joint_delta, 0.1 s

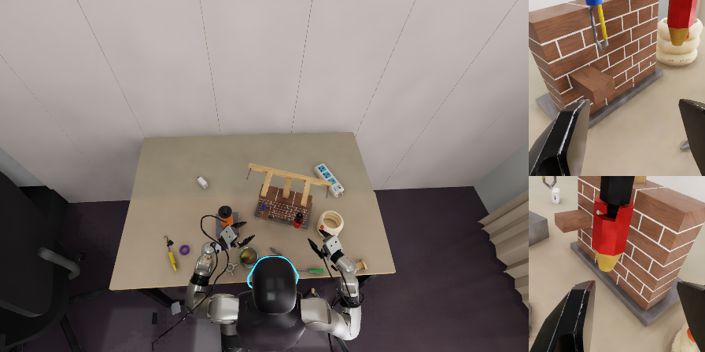R joints 3 -41 -28 -31 34 35 45, 287 -176 166, 77 60 -23, 63 -77 10, 54. L joints -17 37 2 -23 -32 29 -44, 303 87 155, 57 -81 -13, -82 -57 -9, 59. Camera -128 33 1189, 56 0 -83, 4 -100 3

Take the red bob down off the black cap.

R484548505428526549414499 L467433422479528516570499
